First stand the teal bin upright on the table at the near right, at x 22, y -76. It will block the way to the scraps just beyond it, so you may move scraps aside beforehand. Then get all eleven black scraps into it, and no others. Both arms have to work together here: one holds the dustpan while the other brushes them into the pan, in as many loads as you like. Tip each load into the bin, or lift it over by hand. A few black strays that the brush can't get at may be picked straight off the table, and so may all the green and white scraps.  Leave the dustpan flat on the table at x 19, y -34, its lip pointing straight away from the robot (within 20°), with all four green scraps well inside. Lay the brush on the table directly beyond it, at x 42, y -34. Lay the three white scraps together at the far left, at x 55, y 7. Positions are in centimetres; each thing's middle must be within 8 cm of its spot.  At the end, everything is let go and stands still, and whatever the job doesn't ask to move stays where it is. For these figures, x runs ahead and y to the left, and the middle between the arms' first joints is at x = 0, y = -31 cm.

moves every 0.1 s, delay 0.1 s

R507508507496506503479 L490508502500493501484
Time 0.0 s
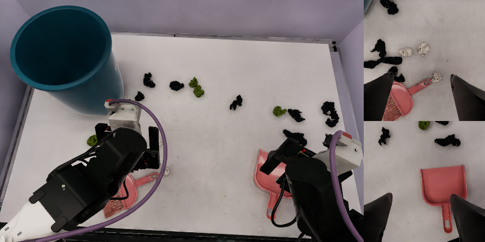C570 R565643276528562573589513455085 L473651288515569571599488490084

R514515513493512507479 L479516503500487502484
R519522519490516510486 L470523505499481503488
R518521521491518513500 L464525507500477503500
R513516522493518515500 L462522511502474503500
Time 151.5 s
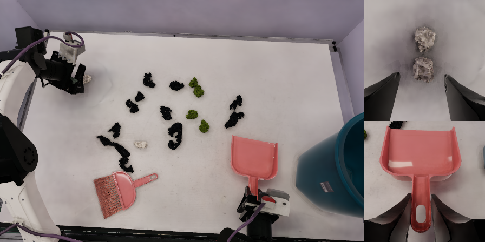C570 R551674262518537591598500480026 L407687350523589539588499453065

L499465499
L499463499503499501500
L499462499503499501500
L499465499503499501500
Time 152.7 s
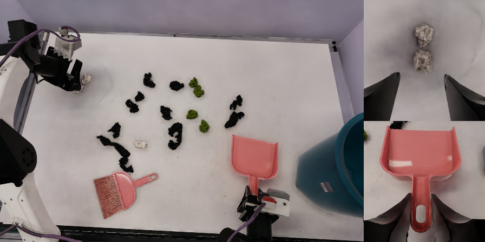C570 R551674262519536591598500480026 L407679350523589540588499452065

L499494500
L500504499
L500510498
L500510499
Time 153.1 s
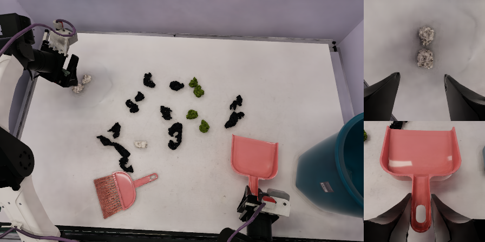C570 R551674262519536591598500480026 L407675350522588543588501452065

L500509499
L500509499
L500509499
L500509499
L500509499
L500508499
L504508498498502500500
L515507494498506500500
L532505488498512500500
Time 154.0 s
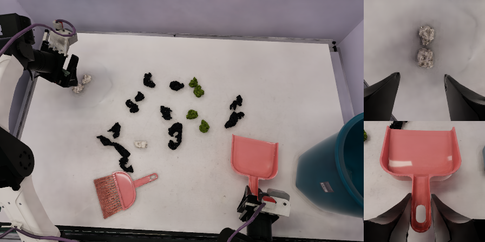C570 R551674262519536591598500480026 L407675349522588542588501453065

L550502480498519501500
L569490474502527502500
L583474469506534501500
L587465463510538500500
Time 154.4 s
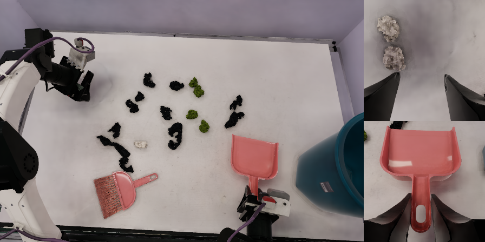C570 R551674262519536591598500480026 L422684337527593526579494439065

L585467457511540499500
L579477447510541498500
L572487441508540497500
L564492439507539497500
